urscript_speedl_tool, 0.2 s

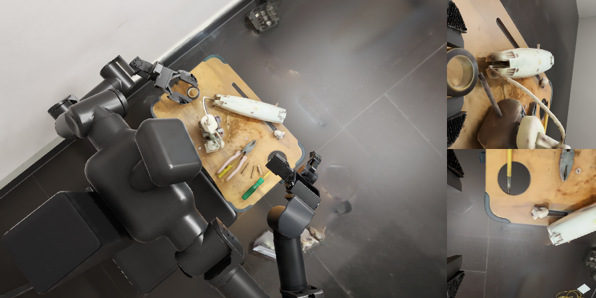R 276 1237 99, 19 89 42, 61 -44 66, 72. L -116 1416 404, 87 37 -32, -35 0 -94, 56. Camera 1460, 0 99 12, 100 0 0

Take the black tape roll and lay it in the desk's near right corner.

speedl(in_tool([0.000, 0.000, 0.000, 0.00, 0.00, 0.00]), a=5) # right
rq_move(32) # right
speedl(in_tool([0.006, 0.001, -0.009, 0.00, 0.00, 0.02]), a=5) # left
rq_move(132) # left
